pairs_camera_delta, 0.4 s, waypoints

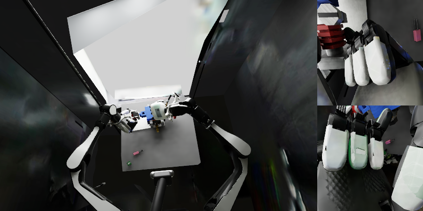R 31 32 1066, 19 50 85, 98 -8 -18, 32, tips 47 98 70, 52 43 77, 23 78 2, 36 76 -13, 48 75 -28. L -151 66 1148, 17 -38 91, 16 92 35, 36, tips 30 -106 66, 35 -48 72, 9 -85 -1, 27 -83 -16, 40 -82 -29. Camera 1189, -2 -43 -90

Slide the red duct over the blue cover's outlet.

R: position x=+0 y=+0 z=+0 grip=+6 thumb thumb_x=+0 thumb_y=+0 thumb_z=+0 index index_x=+0 index_y=+1 index_z=+0 little little_x=+0 little_y=+0 little_z=+0 | L: position x=+10 y=-1 z=+0 rotation rx=+0.4 ry=+0.2 rz=+0.3 grip=-9
